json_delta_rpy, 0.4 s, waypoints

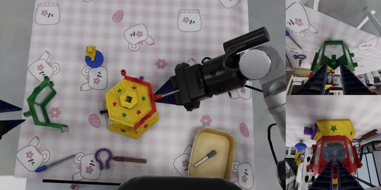R 340 -17 113, -17 75 -64, -97 -22 0, 11. L 284 350 105, 19 -47 -86, 92 39 -1, 30. Camera 162 15 968, 21 1 -98, 3 -100 0

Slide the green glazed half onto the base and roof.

{"right": {"position": {"x": 0.0, "y": -0.2, "z": 0.0}, "grip": 0.00}, "left": {"position": {"x": 7.3, "y": -18.5, "z": -35.1}}}
